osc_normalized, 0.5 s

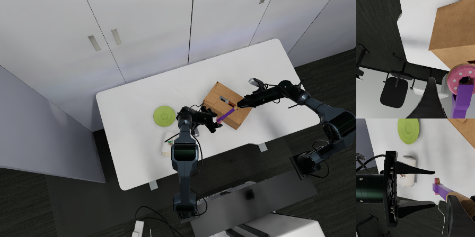R 337 -91 291, 16 69 -71, -15 -69 -71, 16. L 317 22 208, -18 -73 -66, 97 -2 -24, 54. Camera 48 321 1455, 26 -9 -96, -32 -95 0

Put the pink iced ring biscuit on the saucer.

[0.000, 0.000, 0.000, 0.000, 0.000, 0.000, 1.00, -0.007, -0.019, -0.016, -0.007, 0.001, 0.000, 0.01]
